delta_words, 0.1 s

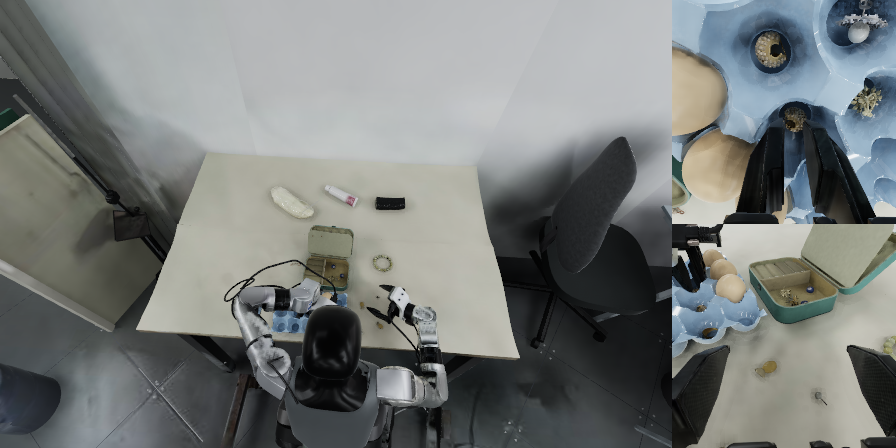R 145 1046 425, -81 31 50, 53 0 85, 82. L -66 1093 394, 0 100 -1, -40 -1 -92, 12. Camera 1119, 1 83 56, 100 -1 0

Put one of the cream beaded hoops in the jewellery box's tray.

R right 0 L left 1 down 3 near 2 tipaway 0 close 6
